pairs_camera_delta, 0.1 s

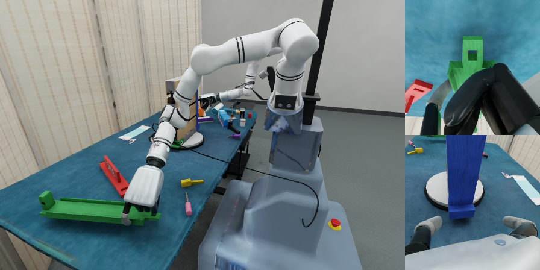R -18 -157 1281, -53 71 -46, -83 -34 45, 89, tips -5 72 143, -12 149 152, -15 87 76, -34 79 72, -51 80 66. L -192 217 590, -48 78 41, -11 41 -91, 59, tips 4 83 134, 20 135 152, 21 87 84, 37 78 73, 54 80 67. Camera 486, -1 -92 -40

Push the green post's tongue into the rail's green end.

R: position x=+0 y=+0 z=+0 grip=+3 thumb thumb_x=+0 thumb_y=+0 thumb_z=+0 index index_x=+0 index_y=-1 index_z=+0 | L: position x=-2 y=-7 z=-5 rotation rx=-0.6 ry=-0.1 rz=+0.5 grip=-46 index index_x=+0 index_y=+0 index_z=+0 ring ring_x=+0 ring_y=+0 ring_z=+0
